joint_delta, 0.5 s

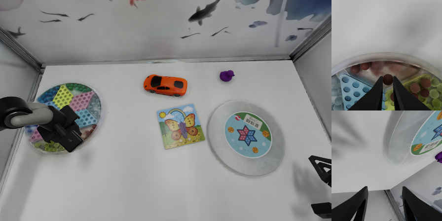R joints -38 91 -72 -95 -61 0 10, 377 -460 86, 69 7 -72, 39 80 46, 44. L joints -45 39 -42 -58 -30 -43 -74, 481 284 48, -12 -13 -98, -74 68 0, 13. Camera 350 -4 551, 39 -2 -92, -1 -100 1

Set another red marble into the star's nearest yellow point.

R500500500500500500500502 L489571442417546678526496
